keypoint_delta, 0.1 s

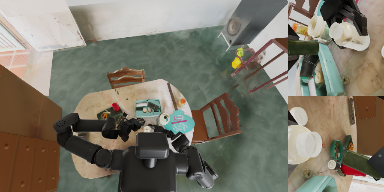R 42 1163 215, -91 34 24, 26 0 97, 55. L 6 1030 256, 61 66 44, -72 23 66, 25. Camera 1204, 2 91 41, 100 -2 0

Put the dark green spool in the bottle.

R500500500510500539489500460 L503503491524488484487500516
